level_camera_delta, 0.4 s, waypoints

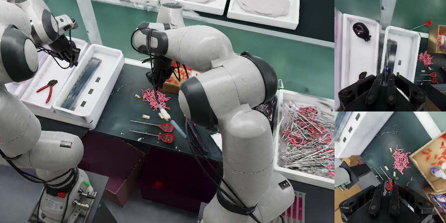R -36 980 726, -15 96 -25, 76 27 59, 25. L -397 951 829, 19 98 6, 97 -17 -20, 15. Camera 1151, 0 85 52, 100 0 0

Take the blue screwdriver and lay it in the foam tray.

R468542480520449487499 L381523538511508517485
